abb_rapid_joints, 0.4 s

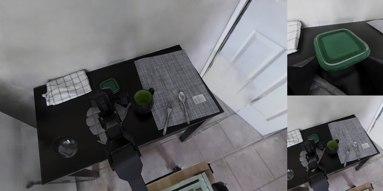R joints 8 139 79 30 18 10, 599 29 13, 87 -19 -46, -22 -98 0, 79. Camera 150 0 768, 44 -15 -89, -33 -94 0
MoveAbsJ [7.9,138.5,79.2,30.5,18.1,9.6], vmax, fine, tool0;
g_MoveTo 78.8;

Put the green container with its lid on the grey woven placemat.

MoveAbsJ [7.9,135.6,79.1,27.6,18.1,9.6], vmax, fine, tool0;
g_MoveTo 74.8;
